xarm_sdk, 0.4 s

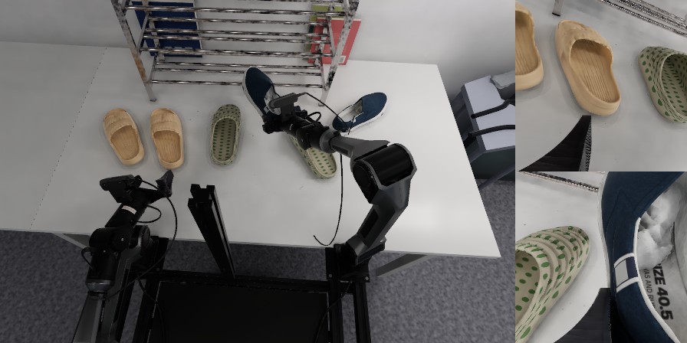R 415 -72 129, 73 40 -55, 47 -88 -2, 72. L 167 266 139, 91 -15 -38, 0 -93 36, 100. Camera -200 -24 892, 47 0 -88, 4 -100 2
right.set_servo_cartesian([414.7, -72.4, 128.8, -178.3, -56.4, 26.6])
right.set_gripper_position(615)
left.set_servo_cartesian([166.8, 265.8, 139.3, 135.9, -58.5, 39.4])
left.set_gripper_position(850)

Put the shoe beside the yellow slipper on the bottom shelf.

right.set_servo_cartesian([504.7, -51.7, 133.4, -179.4, -52.3, 21.8])
right.set_gripper_position(268)
